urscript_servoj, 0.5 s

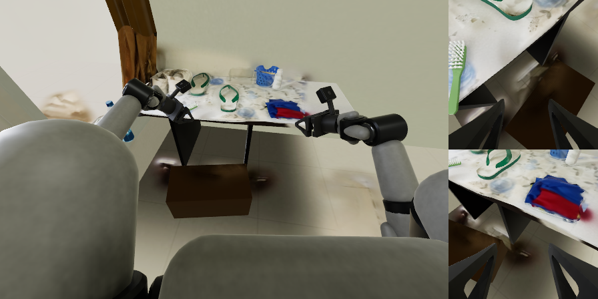R joints 4 31 15 -139 23 66 -25, 566 -220 105, 77 36 -53, 42 -91 0, 65. L joints -27 40 -12 -98 9 48 -56, 640 221 74, 44 -50 -75, -75 -66 -1, 54. Torso joints 200. Base. Camera 64 61 482, 69 1 -72, 2 -100 0
servoj([0.0724, 0.5428, 0.2542, -2.4202, 0.3966, 1.1521, -0.4402]) # right
rq_move(72) # right
servoj([-0.4797, 0.6901, -0.2008, -1.7163, 0.1503, 0.8434, -0.9691]) # left
rq_move(103) # left
set_torso([0.200])
set_base([0.000, 0.000, 0.0000])

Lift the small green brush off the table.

rq_move(70) # right
rq_move(100) # left
set_base([0.025, 0.000, 0.0211])
